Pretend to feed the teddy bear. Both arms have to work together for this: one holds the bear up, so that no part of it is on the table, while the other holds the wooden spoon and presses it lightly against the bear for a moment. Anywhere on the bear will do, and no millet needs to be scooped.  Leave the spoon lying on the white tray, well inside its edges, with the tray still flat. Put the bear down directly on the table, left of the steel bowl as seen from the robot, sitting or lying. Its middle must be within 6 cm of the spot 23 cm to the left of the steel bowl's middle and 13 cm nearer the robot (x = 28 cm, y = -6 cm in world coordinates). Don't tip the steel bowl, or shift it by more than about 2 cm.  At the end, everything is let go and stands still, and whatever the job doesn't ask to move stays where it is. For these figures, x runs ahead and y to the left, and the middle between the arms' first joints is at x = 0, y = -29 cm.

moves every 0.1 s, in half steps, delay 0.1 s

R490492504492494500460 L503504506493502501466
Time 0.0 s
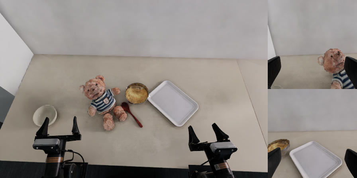C561 R569663294483509598598513516100 L429653304491497600599510509099

R480486508484490498460 L504510510486504500466
R463474519472482496460 L508516517476506501481
R452466525466478493467 L512518522470508500500
R442466535462476492480 L515522525466510502500
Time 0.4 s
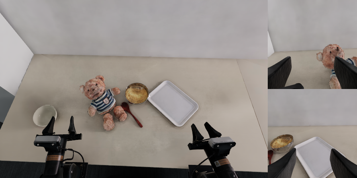C561 R565660296475523594597514522038 L430656306494508599599511505066

R439472540461476490494 L516524526463510502500
R432482545462476489500 L518526527463510502500
R429490547461478487500 L518528527463510502500
R449496534473486489500 L512518519474506502500
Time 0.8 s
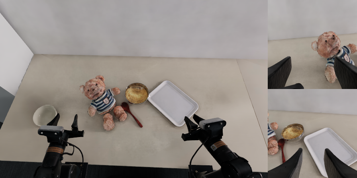C561 R554656303464546582593515532033 L432661310499529596599512497066

R451502535476488489500 L511518517477506502500
R445508538475486488500 L514522517476508503500
R446506536478486488500 L514520517477508502500
R442512535478486485500 L514520517477508502500
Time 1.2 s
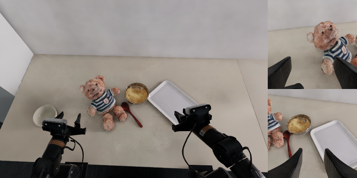C561 R546657309462559571592515536033 L434665312502542591599513492066

R437520535476484484500 L514522517477508502500
R437522535478486485500 L516522518476506501500
R434530532478486485500 L516524518476506501500
R431534529479488484500 L517524515476506501500
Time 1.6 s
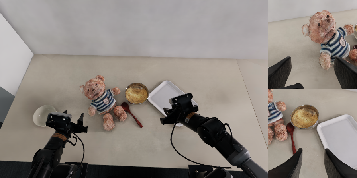C561 R536661314462572558590513542033 L436669315504554584598513487066

R430538530478488482500 L515526516476506503500
R451526521485492487500 L511518512483504502500
R453530517486492488500 L511518512484504501500
R447538514486490485500 L514520512482506501500
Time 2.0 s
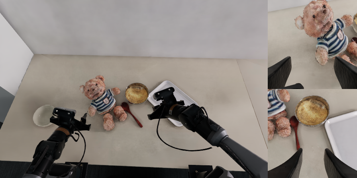C561 R526667318465581548588511546033 L438673316505563578598513482066

R437548518484488482500 L515526513477508502500
R453536514488492487500 L512518510483506502500
R454538510488492487500 L514520509483506502500
R452544507488492484500 L515524510480506502500
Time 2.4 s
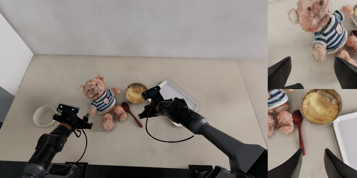C561 R518675320469587539586508550033 L440676317507570571597513477066

R445552505486490483500 L515528510477506502500
R457542504491492487500 L514522509483504502500
R465536503492494488500 L512520507486504502500
R472530502493494490500 L511518506487504501500
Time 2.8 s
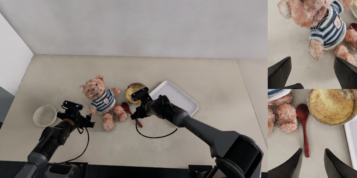C561 R510683320475592531584505554033 L442680318508577563596512473066

R474528502495496489500 L508516506487504501500
R477524499496496490500 L508514506490504501500
R480520499496496493500 L508512506492502500500
R484514501497496494500 L507510504492502500500
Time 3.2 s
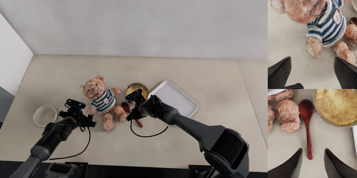C561 R506688320479594527583503555033 L442684319508581558595512471066

R486512502499496496500 L507506504493502501500
R486510502499498496500 L508506503494502500500
R487510501499498496500 L508508503494502500500
R487510501497498494500 L506508503494500500500
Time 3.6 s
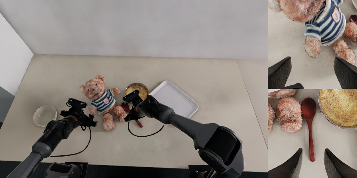C561 R504690320480595526583502556033 L443685319508583555595511470066

R491506503 L504506504
R494502503 L503502503
L503500503
L503500503
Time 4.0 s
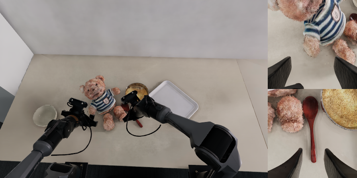C561 R503691320481595524582502557033 L444685319508584554595511470066

R499496501 L503500503
R499498501
R500498503
hold
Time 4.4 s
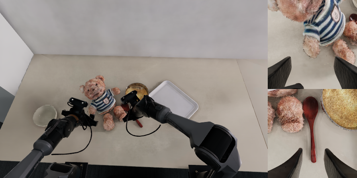C561 R503691320482595524582501557033 L444685319508584554595510470066

hold
hold
hold
R494526505500496500500 L502518517
R488552514500492500500 L502536534
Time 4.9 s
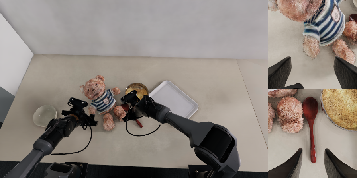C561 R503692320482595524582501557033 L444686320508585553595510470066

R484572515501490501500 L504546545
R484574515501490501500 L503544547
R490566512501494501500 L501538542
R494550508 L499528531504496499500
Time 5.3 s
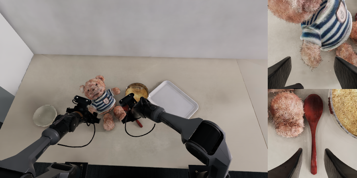C561 R500703322482595524579500561033 L445694326508585552594510468066

R500540506 L499524525
R503536503 L499520523
R504534502 L499516520
R504530502 L499510520
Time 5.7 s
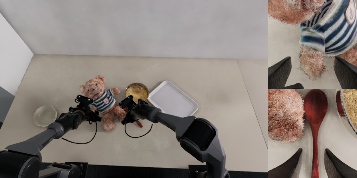C561 R500709323481595524579500562033 L445699329507586551595510470066

R504522502 L498504516
R506518503 L498504516
R507518502 L498506516
R507522502 L499508517
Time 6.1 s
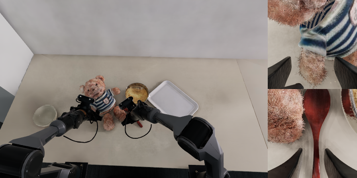C561 R499712323481595524579501562033 L445701330507585551595510470066

R507524502 L499508517
R507518502 L498502513
R507510502 L498498510
R507506502 L497496508
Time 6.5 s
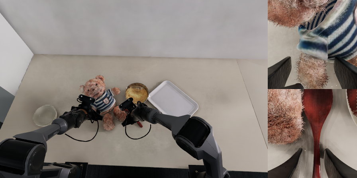C561 R500714323481595523578500562033 L446703331508585551595510470066

R507504502 L497496508
R507504502 L497494508
R507504502 L498494507
R506504500 L498494507
R506504500 L498496504
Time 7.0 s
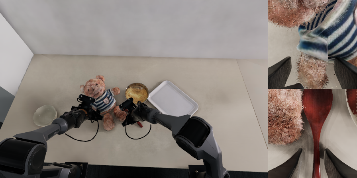C561 R500714323480595524578501562033 L446703332508585552595510470066

R506504500 L498498504
R506504500
R506504500
R504502499
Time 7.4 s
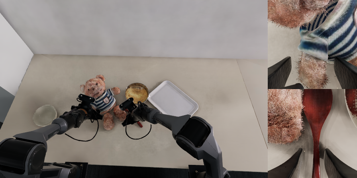C561 R500714323480595524578501562033 L446702332508584553595510470066

R504502499
R503504497
R506504497499498499467 L499500499500500500460
R507506496499500499467 L499500499500500500460
R518494481499500499483 L497484494500500500460
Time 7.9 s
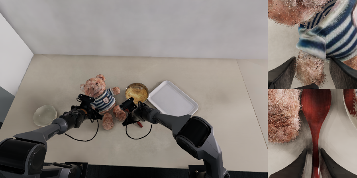C561 R500714323480595524579501561009 L445702332507584553595510471035

R525480465499498501492 L495470489499500501465
R533462450500498500492 L493460484499500501466
R530444447501498501492 L491452487501498501467
R514442459 L493456493503498500467
